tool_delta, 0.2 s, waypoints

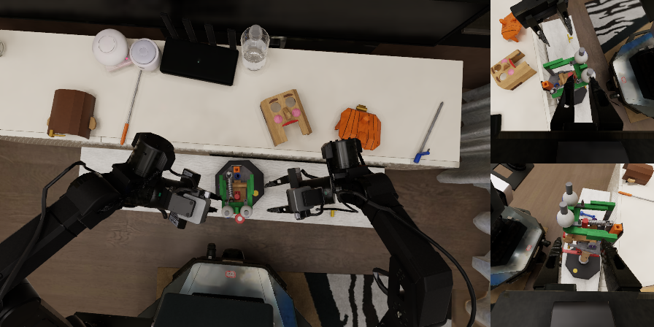R 52 667 -41, -92 35 -16, -17 1 99, 45. L -63 622 -51, 77 61 -21, -30 6 -95, 19. Camera 870, -1 100 5, 100 1 0

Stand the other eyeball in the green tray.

R500500500500500500501 L506512495514501491505
